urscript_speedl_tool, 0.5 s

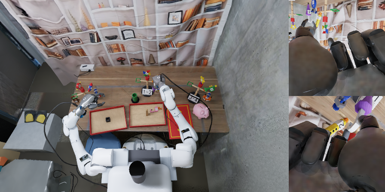R 58 1149 724, -5 97 22, -2 22 -97, 29, tips -37 -146 233, -36 -183 233, -9 -140 134, 11 -142 126, 27 -153 114. L -336 1087 557, 77 58 27, -3 -39 92, 36, tips -42 146 228, -41 191 229, -13 148 138, 9 151 137, 24 157 120. Camera 1416, -2 88 47, 100 2 0

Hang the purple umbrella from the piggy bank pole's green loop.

speedl(in_tool([0.284, -0.006, 0.022, 0.12, 0.16, 0.55]), a=5) # right
rq_move(255) # right
set_thumb([0.000, 0.000, 0.000]) # right
set_index([0.000, 0.000, 0.000]) # right
set_middle([0.000, 0.000, 0.000]) # right
set_ring([0.000, 0.000, 0.000]) # right
set_little([0.000, 0.000, 0.000]) # right
speedl(in_tool([0.000, 0.000, 0.000, 0.00, 0.00, 0.00]), a=5) # left
rq_move(149) # left
set_thumb([0.000, 0.000, 0.000]) # left
set_index([0.000, 0.000, 0.000]) # left
set_middle([0.000, 0.000, 0.000]) # left
set_ring([0.000, 0.000, 0.000]) # left
set_little([0.000, 0.000, 0.000]) # left
